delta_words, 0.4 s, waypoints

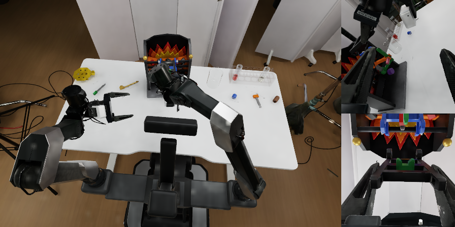R -2 609 536, -5 45 89, -100 -1 -5, 60. L -155 617 391, 98 6 19, 10 64 -76, 76. Camera 902, 1 87 50, 100 -1 0

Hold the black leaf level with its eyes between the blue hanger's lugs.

R right 3 down 15 away 10 tipaway 0 close 41 L right 0 tipaway 0 open 1
